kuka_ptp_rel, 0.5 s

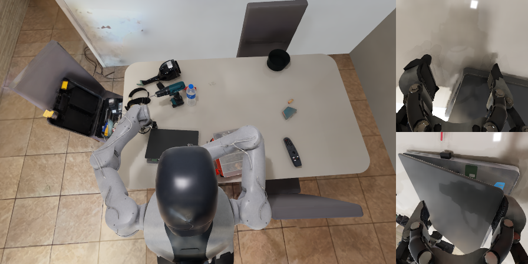R joints 14 -81 -29 -113 160 -28 -71, 321 -2 68, 37 -3 -93, -92 8 -37, 99. L joints 13 -58 -7 -58 1 35 -72, 510 263 16, -1 0 -100, 19 -98 0, 78. Camera 55 -39 1241, 32 -1 -95, -5 -100 -1

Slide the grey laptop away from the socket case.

R: PTP_REL {A1 1.12, A2 1.36, A3 -0.88, A4 1.57, A5 -1.91, A6 10.96, A7 2.76}
R: GRIP(98.7)
L: PTP_REL {A1 0.98, A2 5.94, A3 -0.18, A4 -6.30, A5 -0.38, A6 -0.09, A7 0.99}
L: GRIP(77.8)
